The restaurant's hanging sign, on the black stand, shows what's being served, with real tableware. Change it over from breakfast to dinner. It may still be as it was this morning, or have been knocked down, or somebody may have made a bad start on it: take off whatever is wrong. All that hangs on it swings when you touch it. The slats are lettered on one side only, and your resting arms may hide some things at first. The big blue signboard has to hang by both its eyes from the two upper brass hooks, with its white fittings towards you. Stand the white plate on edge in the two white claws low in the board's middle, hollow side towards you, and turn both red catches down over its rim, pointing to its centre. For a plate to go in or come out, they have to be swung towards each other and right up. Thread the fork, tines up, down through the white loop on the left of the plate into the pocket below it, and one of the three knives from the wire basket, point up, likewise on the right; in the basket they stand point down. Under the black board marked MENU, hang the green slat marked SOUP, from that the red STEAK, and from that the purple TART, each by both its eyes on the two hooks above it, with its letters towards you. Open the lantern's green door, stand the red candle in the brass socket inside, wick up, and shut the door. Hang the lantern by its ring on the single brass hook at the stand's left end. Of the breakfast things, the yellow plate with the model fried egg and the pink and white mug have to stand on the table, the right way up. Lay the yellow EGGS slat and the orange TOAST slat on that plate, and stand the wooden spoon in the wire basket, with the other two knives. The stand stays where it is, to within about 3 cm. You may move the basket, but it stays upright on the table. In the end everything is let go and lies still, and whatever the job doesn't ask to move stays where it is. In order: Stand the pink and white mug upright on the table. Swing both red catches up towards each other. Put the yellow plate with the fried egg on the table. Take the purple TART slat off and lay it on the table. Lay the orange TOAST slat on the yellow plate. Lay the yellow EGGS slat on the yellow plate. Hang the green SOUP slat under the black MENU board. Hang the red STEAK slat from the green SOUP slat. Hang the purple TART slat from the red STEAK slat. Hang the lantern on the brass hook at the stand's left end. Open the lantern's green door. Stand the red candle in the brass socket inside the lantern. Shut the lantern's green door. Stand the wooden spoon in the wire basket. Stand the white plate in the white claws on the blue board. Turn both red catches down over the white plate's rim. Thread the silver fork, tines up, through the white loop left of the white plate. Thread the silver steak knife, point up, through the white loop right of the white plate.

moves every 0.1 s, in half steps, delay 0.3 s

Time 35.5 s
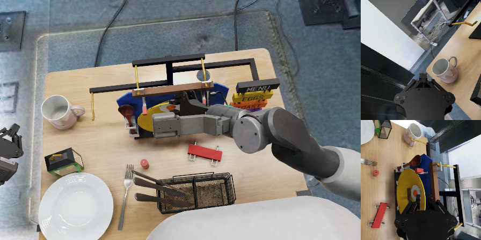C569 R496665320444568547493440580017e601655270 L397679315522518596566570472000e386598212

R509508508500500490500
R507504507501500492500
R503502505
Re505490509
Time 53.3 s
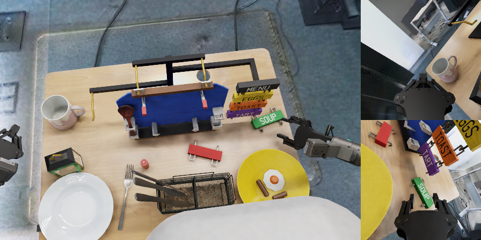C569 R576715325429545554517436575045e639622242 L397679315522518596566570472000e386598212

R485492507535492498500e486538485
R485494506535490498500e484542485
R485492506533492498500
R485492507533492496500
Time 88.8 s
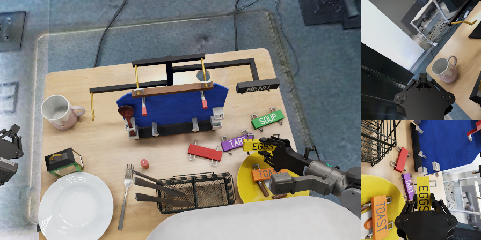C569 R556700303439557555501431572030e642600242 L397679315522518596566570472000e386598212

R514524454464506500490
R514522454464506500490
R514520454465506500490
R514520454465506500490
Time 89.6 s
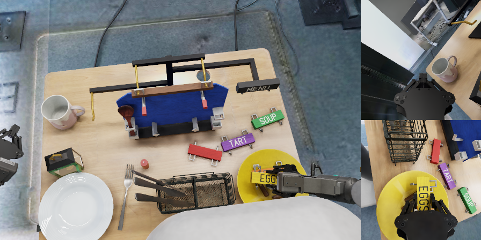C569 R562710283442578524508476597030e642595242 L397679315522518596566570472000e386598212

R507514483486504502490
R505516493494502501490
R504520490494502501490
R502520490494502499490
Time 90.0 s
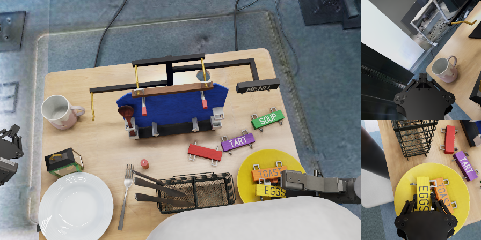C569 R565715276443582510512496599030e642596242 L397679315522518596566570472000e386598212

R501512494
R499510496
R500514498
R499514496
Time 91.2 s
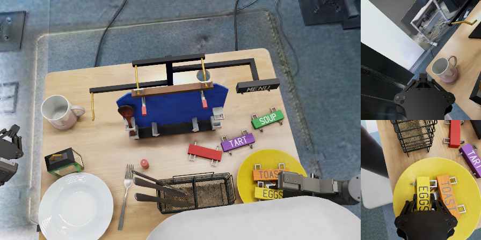C569 R565721275443582508513499599030e642602242 L397679315522518596566570472000e386598212

R505506497
R505506497
R505506497
R505506497498500500514
R505506497498500500513
R505504497498500500511
hold
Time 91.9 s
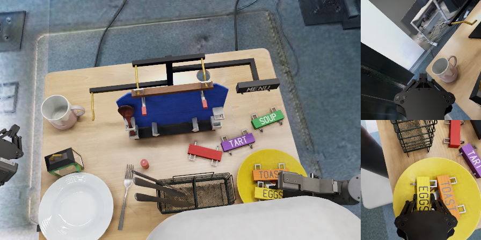C569 R565721275443582508513499599030e642602242 L397679315522518596566570472000e386598212

hold
hold
hold
hold
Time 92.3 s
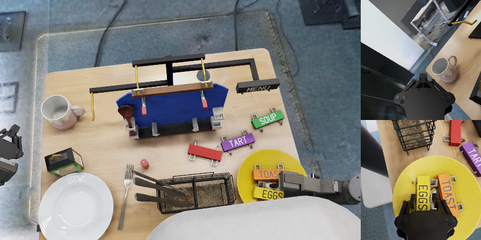C569 R566722275443582507513500599042e642602242 L397679315522518596566570472000e386598212

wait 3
R508486499
R519470497
R525460510500498500500
R520458524499494504500
R515466553503490509500
R516478572505490509500
R512484569505492507500
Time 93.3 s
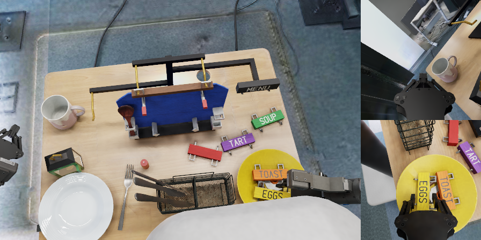C569 R569716275442581505512502599042e642596242 L397679315522518596566570472000e386598212

R510490571505490507500
R509496577505488507500
R512500583505488507500
R512500581505488505500
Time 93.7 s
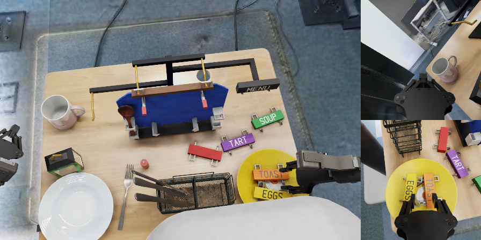C569 R572712285437577501504502600042e642600242 L397679315522518596566570472000e386598212

R512502583504488503500
R510500583504488503500
R510502585504488501500
R510506583504486499500
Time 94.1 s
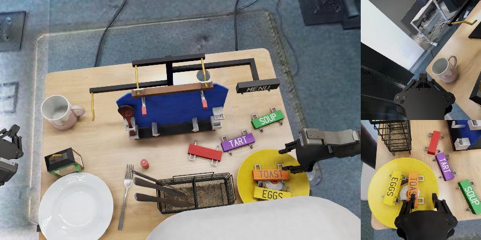C569 R574712299433574494493501600042e640614245 L397679315522518596566570472000e386598212

R506506582504486499500
R508508581503486496500
R509510577503486492500
R507508568503488492500
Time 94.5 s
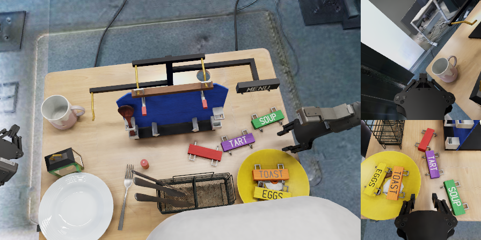C569 R576714314434574487482501598042e633629253 L397679315522518596566570472000e386598212

R503502541503494496500e478492547
R504504533503494494500
R509508532501492492500
R502504533503492494500
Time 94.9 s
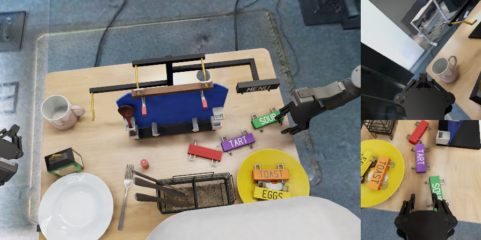C569 R576716327439577482472500596042e624636267 L397679315522518596566570472000e386598212

R505502527503494494500
R504502523501496494500
R502500514
R502500511
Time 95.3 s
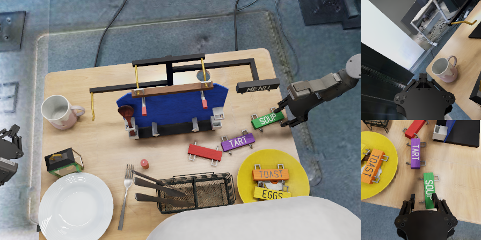C569 R577717332443580480467500594042e620635273 L397679315522518596566570472000e386598212

R504500513500498498500e495482519
R502500514503496496500e492480523
R506502515503496494500
R502502514
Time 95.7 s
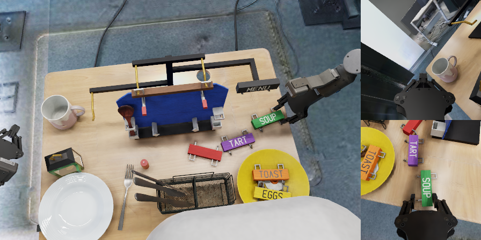C569 R578718335445581479466501594042e618633277 L397679315522518596566570472000e386598212

R500500512500498498500
R503498507e498486510
R502498502e503486507
R506500503
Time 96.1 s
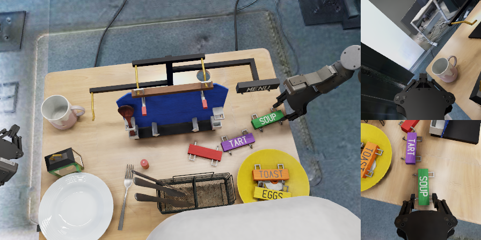C569 R578718337447582479464501593042e616631280 L397679315522518596566570472000e386598212

R504498503
R501498504
R499498504
R499498504
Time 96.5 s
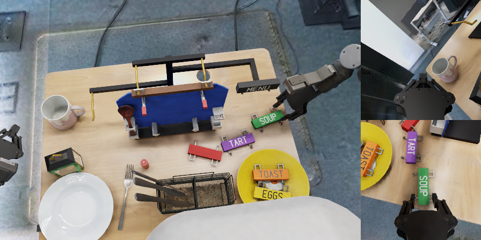C569 R578719337447582478463501593042e616630281 L397679315522518596566570472000e386598212

R499498504
R499498504
R499498504
R500498502
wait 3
R492512497
R487524494
R488522490
R490520490
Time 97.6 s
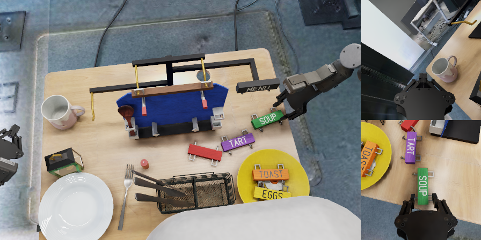C569 R578719338447582479463501593042e615630282 L397679315522518596566570472000e386598212

R491520492e499494504
R489520492e499492506
R497514495
R494510497502500500500
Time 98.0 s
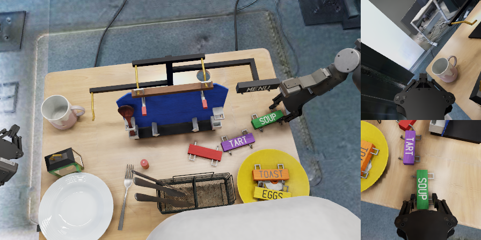C569 R575722337447582479464500593042e615631282 L397679315522518596566570472000e386598212

R492510497
R495512491
R495514493
R493514493e497494508
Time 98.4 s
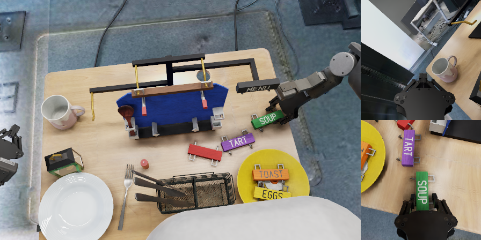C569 R574725336447582480464500593042e614631283 L397679315522518596566570472000e386598212

R497510495e496490510
R503504496498500498460
R500500500500500500460
R498500500500500500471
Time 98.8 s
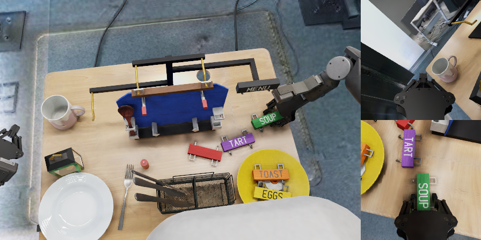C569 R572727335446582480464500593042e614631283 L397679315522518596566570472000e386598212

R500500500500500500471
R500500500500500500471
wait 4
R500476500
R500454500502500502490
R500454500513500506490
R496466499521502510490
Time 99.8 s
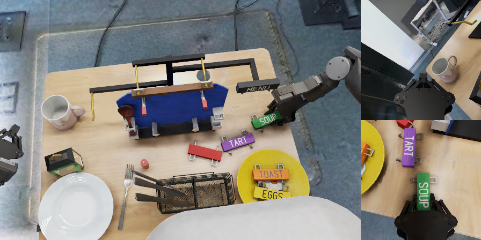C569 R573727335447582479464500593030e615629283 L397679315522518596566570472000e386598212

R493476495527504511490
R485482493532504512490
R479480490534502512490
R475476490534502512490
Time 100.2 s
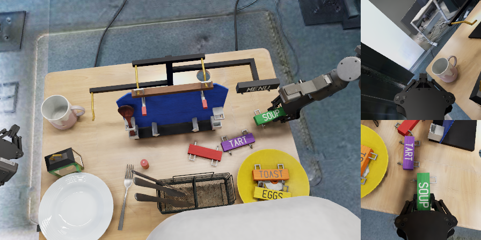C569 R573719336443581490466488593030e623624277 L397679315522518596566570472000e386598212

R473472489535504510490
R473472489535506508490
R472470487535506510490
R472468485535504510490
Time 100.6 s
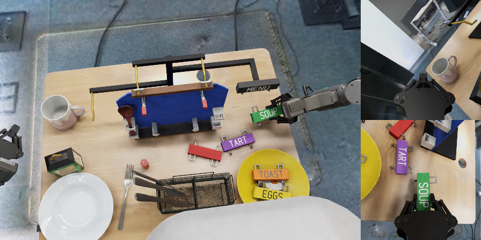C569 R569715336437576513471461587030e632619266 L397679315522518596566570472000e386598212

R474468485535504508490
R474470483533506508490
R475470479533506508490
R475468479535506508490
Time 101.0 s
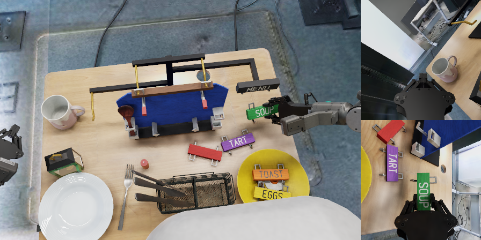C569 R564708335433565536478436574030e637615256 L397679315522518596566570472000e386598212

R477466478535504508490
R478466476533504508490
R480464476533504508490
R480462474533504508490
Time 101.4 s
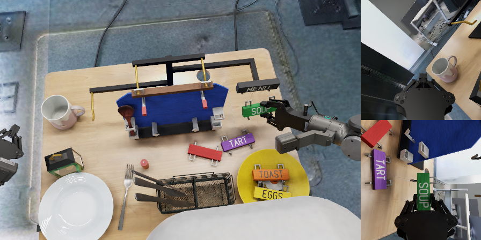C569 R559700333432548555486417554030e639612251 L397679315522518596566570472000e386598212

R482462475535504508490
R482462473535504508490
R482466473531502507490
R482466473531502507490
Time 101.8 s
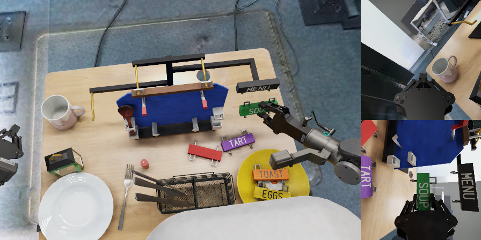C569 R555691330432527568493405530030e640612249 L397679315522518596566570472000e386598212

R486472485525502506490
R487482496517500505490
R494492509510502502490
R496500511
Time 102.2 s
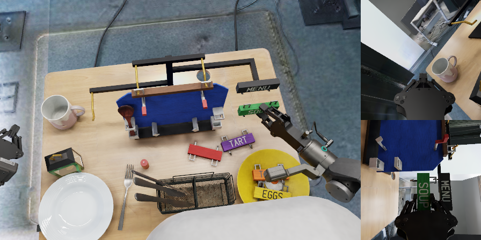C569 R552682325433504574499400505030e639615249 L397679315522518596566570472000e386598212

R498500512
R498498514e499508494
R497498516
R498500510
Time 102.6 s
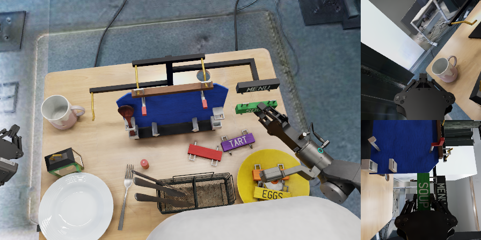C569 R551681327434500575500400500030e638618250 L397679315522518596566570472000e386598212

R499500504
hold
hold
hold
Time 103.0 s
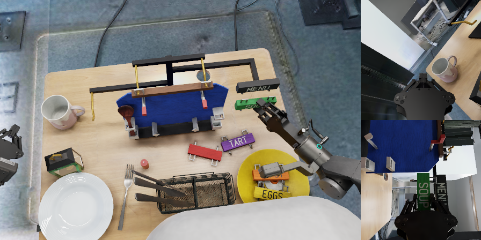C569 R551681329434500575500400500030e638619250 L397679315522518596566570472000e386598212

R499502508
R500502514
R499500520
R498500522500502498490
R499500520
R499498518
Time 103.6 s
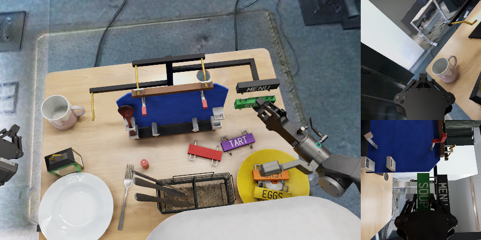C569 R551681330434500575500400500030e638619250 L397679315522518596566570472000e386598212

R500498512
R498498510
R498498510
R498498510
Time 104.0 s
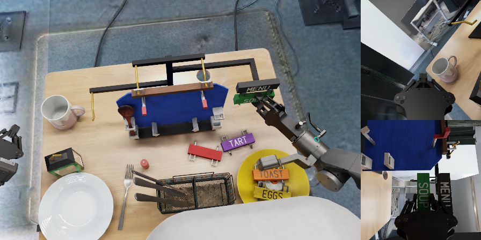C569 R550681334434501575499400500030e637620252 L397679315522518596566570472000e386598212

R501500506
R499506504
R500510502
R500506500
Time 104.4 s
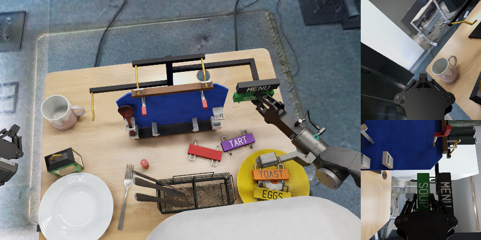C569 R550681335434501575499400500030e637621252 L397679315522518596566570472000e386598212

hold
hold
hold
R500500500500500500514
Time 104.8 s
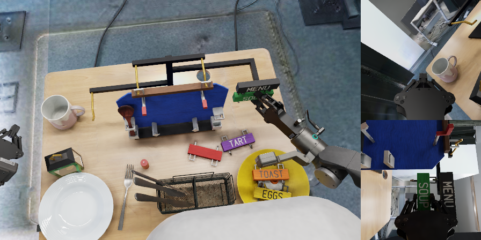C569 R550682335434501575499400500030e637621252 L397679315522518596566570472000e386598212

R500500500500500500513
R500500500500500500511
hold
hold
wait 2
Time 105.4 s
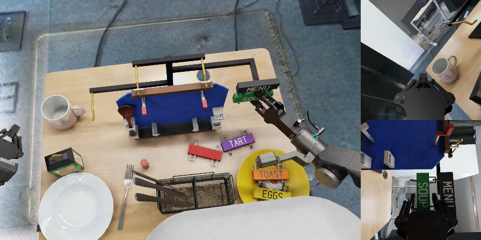C569 R550682335434501575499400500041e637621252 L397679315522518596566570472000e386598212

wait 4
R510500490 L529508499494506501540
R520500477 L555514497487514504540
R521502473 L570514496487518504536
R516502476 L570512496487520504516
R514500480 L568514495487518504505
R513500484 L566512495487518504500
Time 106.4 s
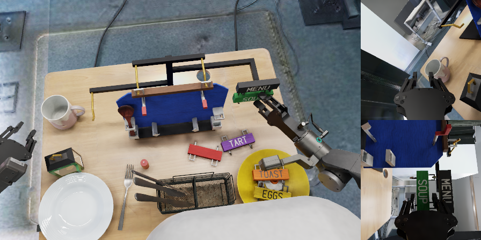C569 R553682333434501576499400500042e638620251 L404682314527524593563569464035e386597213

R511500486 L570516494487520504500
R511500486 L570516494487518506500
R506500489 L547508498491512503500
R501500494 L547506496493512503500
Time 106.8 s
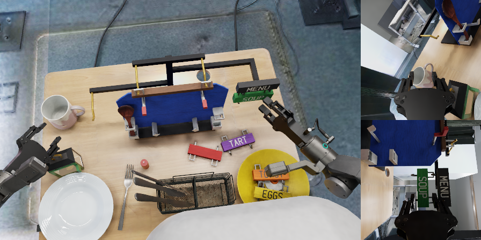C569 R556682330434501575499400500042e639618249 L418686312539535585554566448045e386596213

L558516492489516504500
L573518490487518504500
L547508498493512503500
L547506498493512503500
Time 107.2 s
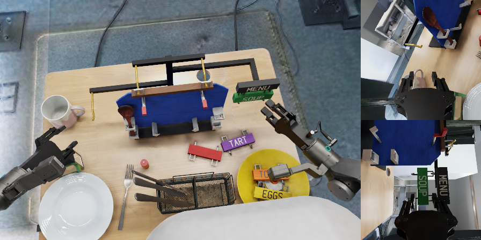C569 R557682328434501575499400500042e639617249 L429690310546544577546563437045e386597213

L558516492489516506500
L573516490487518504500
L547506498492510501500
L547504500493512503500
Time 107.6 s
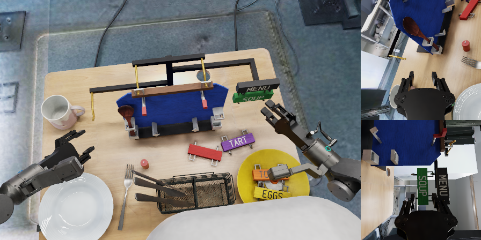C569 R557682328434501575499400500042e639617249 L440694308552552568537559428045e386601212

L560516494489516506500
L572514494489518504500
L547504500493510503500
L548504506493510503500
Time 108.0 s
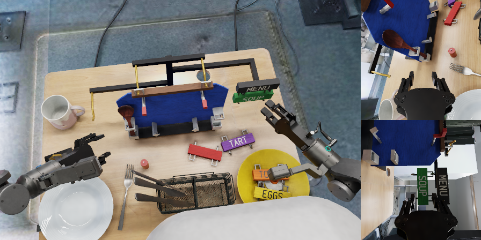C569 R557682328434501575499400500042e639617249 L452698306556560557526553419045e386609211

L560514502489516506500
L572512504489518506500
L548506506493510503500
L547506510493510505500
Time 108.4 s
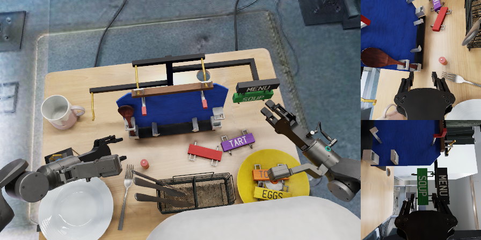C569 R557682328434501575499400500042e639617249 L464702304559567544514545412045e389622212

L557520510490514510500
L572516516490514508500
L547510512493510505500
L547510512494508509500
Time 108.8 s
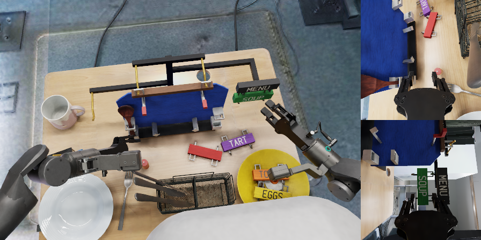C569 R557682328434501575499400500042e639617249 L474705305559573535505540408045e393633217

L555522509491510517500
L576518509489514514500
L545510510494508509500
L544510504494506511500
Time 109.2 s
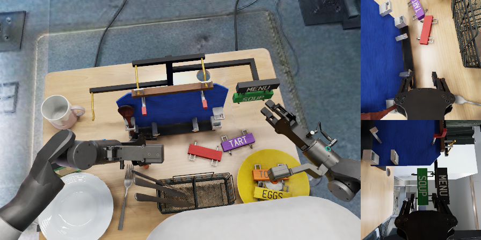C569 R557682328434501575499400500042e639617249 L484709307555580525495534406045e399644226

L553520497488508520500
L570514496489510518500
L560510502489508516500
L551510501487508516500
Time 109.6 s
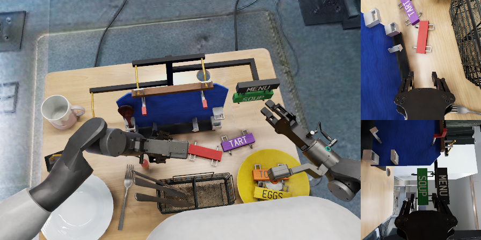C569 R557682328434501575499400500042e639617249 L495713307547586516486526404045e408650238

L542508503489506516500
L528506505494504511500e527478557
L521504508492502509500e519470554
L514504513492502511500
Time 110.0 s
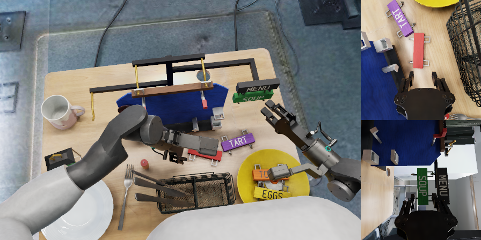C569 R557682328434501575499400500042e639617249 L506715306537593506478515404045e419652252

L519502509492502509500
L513504506495502507500
L509502506495500505500e512470537
L509502508495500505500e510464538
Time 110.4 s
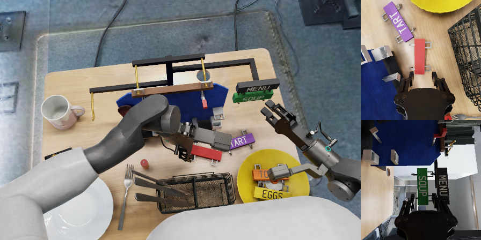C569 R557682328434501575499400500042e639617249 L511716307531595499476507403045e425649263

L504502515499502508500
L508502510497500506500
L507502505495500505500
L504500503e506478521
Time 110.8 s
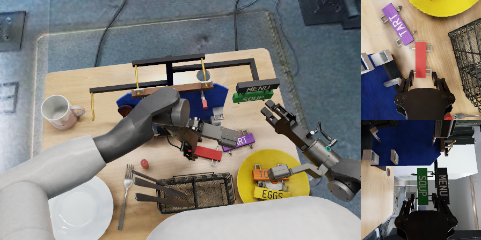C569 R557682328434501575499400500042e639617249 L514717309527596495475502403045e429644269

L500500502e498480514
L493500507
L495502503
hold
